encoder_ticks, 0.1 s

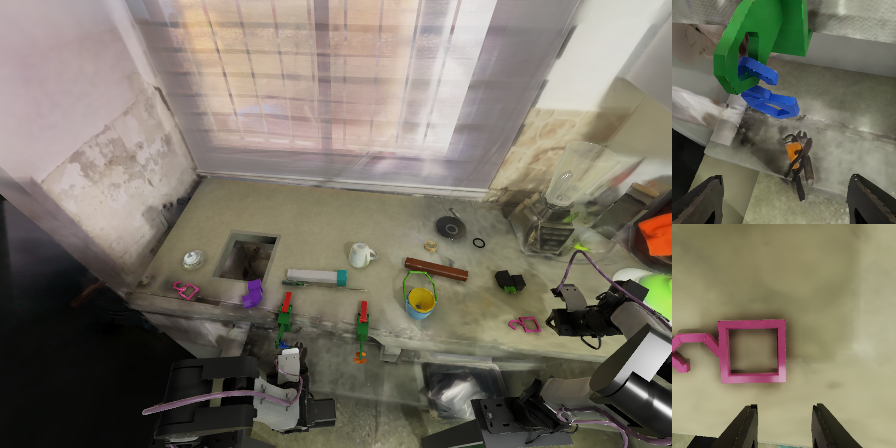R joints -48 78 42 -40 -14 -44, 202 -556 75, 34 -1 -94, -4 -100 0, 24. L joints -87 111 38 -28 -51 -95, 143 195 -6, 77 17 -62, 12 -99 -13, 54. Camera -79 64 875, 64 -3 -77, -4 -100 0
1500,2931,2524,1593,1885,1549,24,1062,3316,2480,1730,1466,963,54

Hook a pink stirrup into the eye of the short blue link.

1500,2931,2524,1593,1885,1549,24,1206,3162,2582,1508,1541,950,54
